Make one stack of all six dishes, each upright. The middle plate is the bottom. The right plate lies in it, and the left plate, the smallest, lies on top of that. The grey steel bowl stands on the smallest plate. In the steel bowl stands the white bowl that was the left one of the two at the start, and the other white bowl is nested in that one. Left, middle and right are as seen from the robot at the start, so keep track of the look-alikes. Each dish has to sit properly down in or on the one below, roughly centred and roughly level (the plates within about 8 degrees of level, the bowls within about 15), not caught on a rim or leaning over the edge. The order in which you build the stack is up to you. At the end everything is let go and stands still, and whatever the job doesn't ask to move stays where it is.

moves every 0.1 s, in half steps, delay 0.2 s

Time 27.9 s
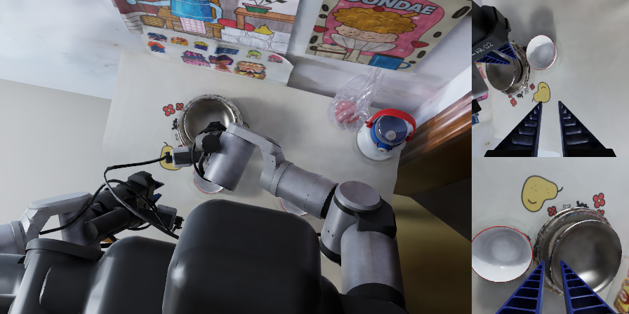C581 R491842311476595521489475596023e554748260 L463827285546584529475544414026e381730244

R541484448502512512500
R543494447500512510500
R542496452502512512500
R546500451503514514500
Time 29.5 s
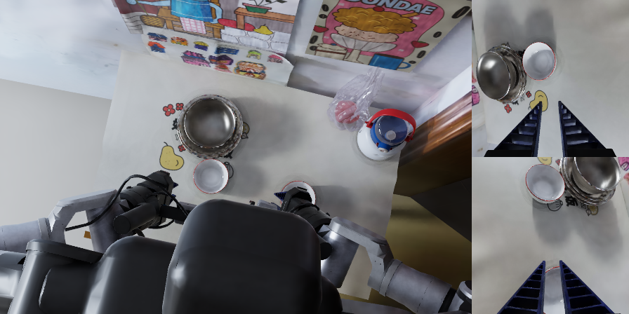C581 R527838279459581542534471589022e600744217 L471831284539588527477538411026e389742246

R542522462499512506500 L552528494494494509500
R525512479501506504500e499496464 L526518497497496507500
R512510486 L520516496497498505500
R509508494500502500500 L520522496495496505500
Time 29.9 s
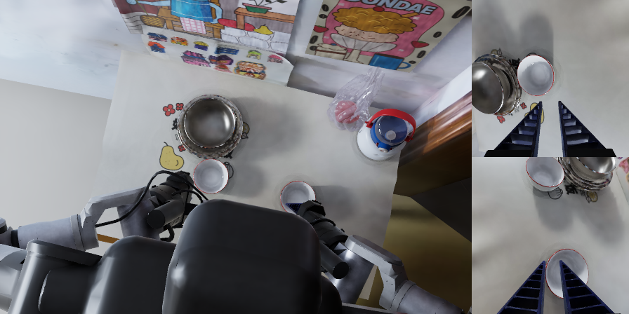C581 R533840273458578546541472587022e601742208 L480836284532591525479533408026e400751247

R509508492 L522520496497496505500
R505506493500502502500 L513516495497498505500
R503504495 L512514498
R505504495 L510512498499498504500
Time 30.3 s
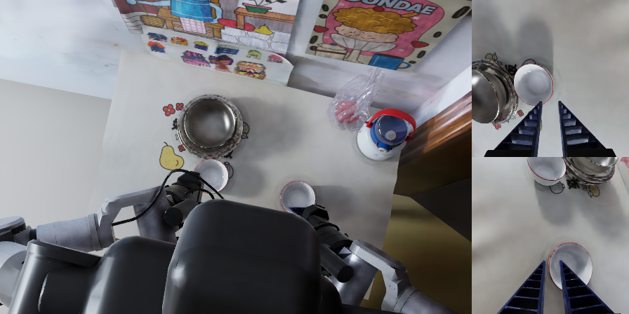C581 R535842272458578546542472586022e601742206 L484839283529593523480530407026e406756248

R504502497 L506508497
R502502498 L504506497
L502510498
L506510497
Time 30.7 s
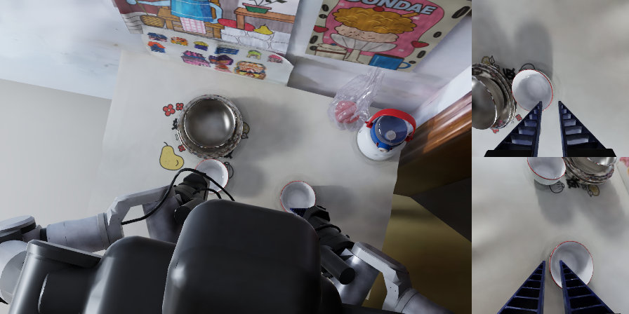C581 R535842271457578546543472586022e601742205 L486841283527594523481529406026e409758248

L506508499498500502500
L504508499
L502506498
L497504496
